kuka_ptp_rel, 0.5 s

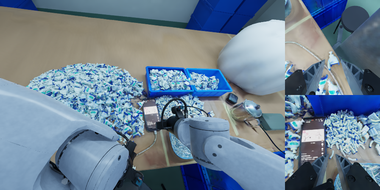R joints 61 35 -112 -134 84 30 -62, 249 -215 22, 41 -3 -91, -7 -100 0, 18. L joints 7 -74 43 -125 -48 41 -6, 103 -26 19, -18 -25 -95, -81 59 0, 42. Camera 152 -21 470, 47 -20 -86, -15 -98 15

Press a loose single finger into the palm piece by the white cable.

R: PTP_REL {A1 0.30, A2 0.44, A3 -0.83, A4 1.29, A5 -1.13, A6 -0.32, A7 1.05}
R: GRIP(16.6)
L: PTP_REL {A1 0.96, A2 -0.95, A3 0.52, A4 1.22, A5 -0.01, A6 -0.28, A7 0.68}
L: GRIP(41.2)
